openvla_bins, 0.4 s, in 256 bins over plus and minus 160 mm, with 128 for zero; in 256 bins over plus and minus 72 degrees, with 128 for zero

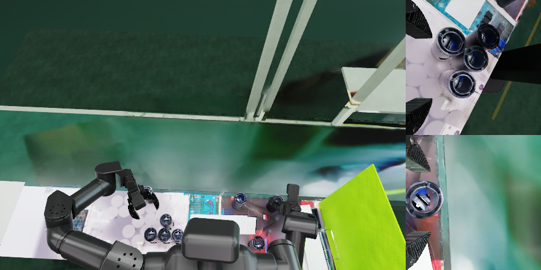R 402 340 1318, 5 -3 100, 99 10 -5, 85. L -270 381 1242, 23 80 56, -87 43 -24, 86. Camera 1489, 1 -48 -88

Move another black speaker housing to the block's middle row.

128 143 158 128 130 131 209 128 128 128 128 128 128 209
